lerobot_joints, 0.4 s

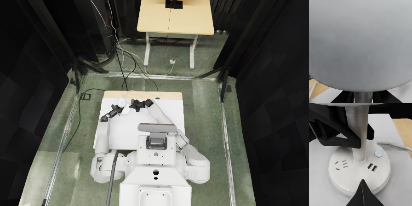R joints -28 -1 42 65 3 -13 52, 577 248 75, 3 89 -46, 100 -4 0, 0. L joints -6 26 5 -83 27 -11 52, 576 306 111, 70 -71 2, -71 -70 -1, 23. Camera -96 13 1485, 46 0 -89, 3 -100 1
{"right_j1.pos": -27.8, "right_j2.pos": -1.4, "right_j3.pos": 42.5, "right_j4.pos": 64.7, "right_j5.pos": 2.6, "right_j6.pos": -12.8, "right_j7.pos": 52.4, "right_grip.pos": 0, "left_j1.pos": -5.8, "left_j2.pos": 25.6, "left_j3.pos": 4.6, "left_j4.pos": -83.1, "left_j5.pos": 26.6, "left_j6.pos": -11.2, "left_j7.pos": 52.2, "left_grip.pos": 25}

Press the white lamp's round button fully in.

{"right_j1.pos": -28.6, "right_j2.pos": -0.3, "right_j3.pos": 43.8, "right_j4.pos": 62.5, "right_j5.pos": 1.9, "right_j6.pos": -11.9, "right_j7.pos": 50.8, "right_grip.pos": 0, "left_j1.pos": -6.1, "left_j2.pos": 25.6, "left_j3.pos": 4.6, "left_j4.pos": -83.3, "left_j5.pos": 26.5, "left_j6.pos": -11.0, "left_j7.pos": 52.0, "left_grip.pos": 0}
